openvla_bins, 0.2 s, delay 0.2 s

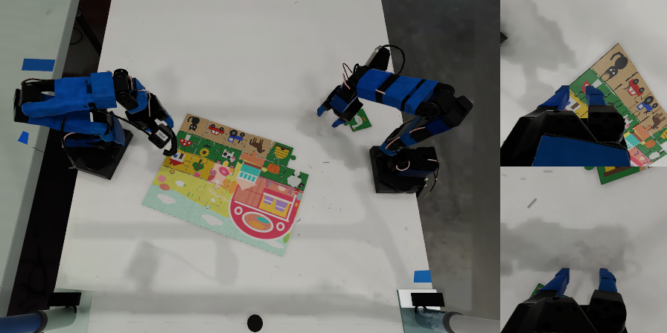R 178 -111 683, -6 33 94, -77 -62 17, 32. L -182 -89 656, 19 31 93, 85 -53 1, 17. Camera 636, 1 -37 -93

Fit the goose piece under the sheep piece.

139 128 139 125 143 163 74 128 128 128 128 128 128 39
